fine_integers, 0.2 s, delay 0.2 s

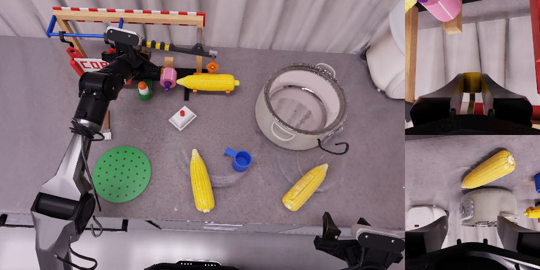R 205 -330 169, 80 -10 -59, 13 99 1, 72. L 638 167 191, 84 -22 -50, 26 97 1, 21. Camera 139 0 772, 40 -1 -91, 3 -100 2
20488,-32953,16857,1460,21940,-670,7187,63777,16745,19122,2790,20770,-1511,2120

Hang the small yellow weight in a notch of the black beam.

20485,-32942,16871,1464,21940,-661,7220,63706,16941,18278,2804,20686,-1519,0
